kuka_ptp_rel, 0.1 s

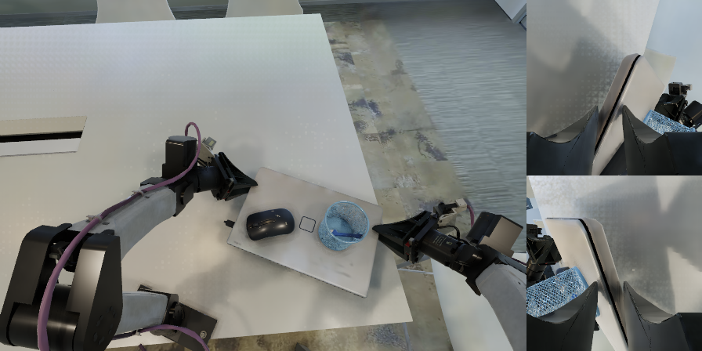R joints -14 103 60 -26 -56 26, 354 -161 93, 39 75 -53, -26 -46 -85, 23. L joints 14 87 40 1 43 -54, 350 174 94, 65 -54 -53, 40 -35 85, 23. Camera 95 34 702, 43 17 -89, 37 -93 0

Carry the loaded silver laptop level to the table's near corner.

R: PTP_REL {A1 -0.30, A2 0.89, A3 -0.58, A4 0.75, A5 -0.23, A6 -0.55}
R: GRIP(0.0)
L: PTP_REL {A1 -0.18, A2 1.03, A3 -0.86, A4 1.59, A5 0.01, A6 -0.07}
L: GRIP(0.0)
